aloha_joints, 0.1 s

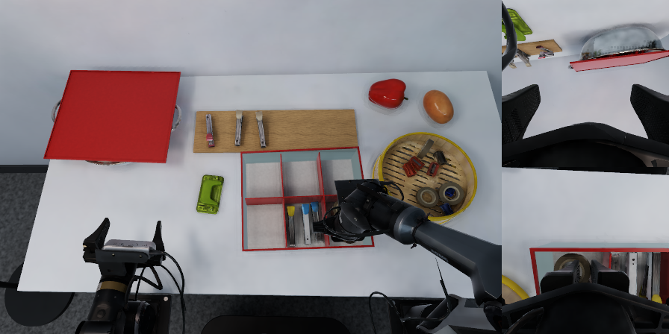R joints 41 89 -43 0 49 38, 181 -141 53, -1 -1 -100, -4 100 -1, 16. L joints -1 -1 1 3 25 2, 173 299 145, 93 3 -37, 2 99 12, 100. Camera 10 15 854, 38 6 -92, 2 -100 -5
[-0.026, -0.017, 0.012, 0.060, 0.443, 0.031, 1.00, 0.713, 1.556, -0.754, -0.001, 0.857, 0.664, 0.16]

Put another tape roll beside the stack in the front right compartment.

[-0.026, -0.017, 0.012, 0.060, 0.443, 0.031, 1.00, 0.705, 1.607, -0.706, 0.002, 0.750, 0.656, 0.00]
